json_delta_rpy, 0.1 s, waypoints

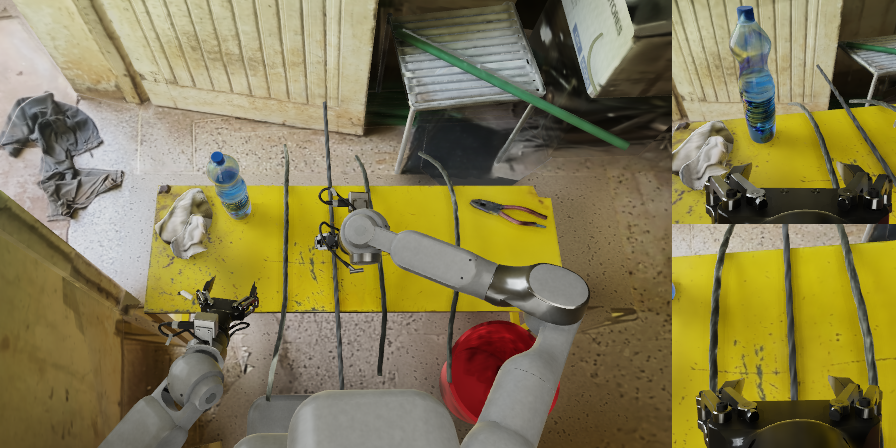R 528 -24 151, 25 16 -95, 2 -99 -16, 87. L 422 211 220, 81 -11 -57, -13 -99 0, 88. Camera 68 9 1407, 38 -2 -92, -1 -100 2

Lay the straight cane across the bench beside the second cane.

{"done": true}
